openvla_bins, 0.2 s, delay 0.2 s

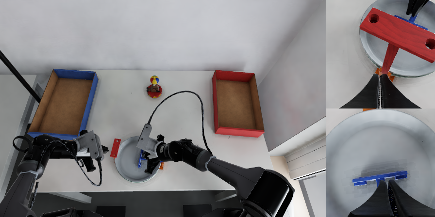R -66 182 787, -55 31 78, 30 -79 53, 6. L -217 153 753, 57 18 80, 35 83 -44, 5. Camera 850, 3 -48 -87

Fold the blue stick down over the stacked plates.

143 123 113 127 127 128 24 128 128 128 129 129 129 14
